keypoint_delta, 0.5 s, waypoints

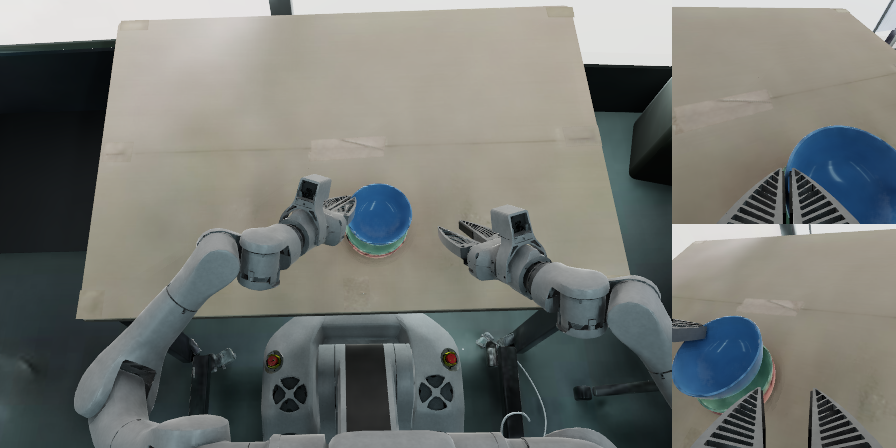R 205 1074 428, -39 69 61, 91 21 35, 39. L 5 1118 508, 42 69 59, 89 -21 -40, 4. Camera 1252, -2 92 38, 100 2 0

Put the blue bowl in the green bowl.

R500499500497499498506501501 L499536500494501502502499498
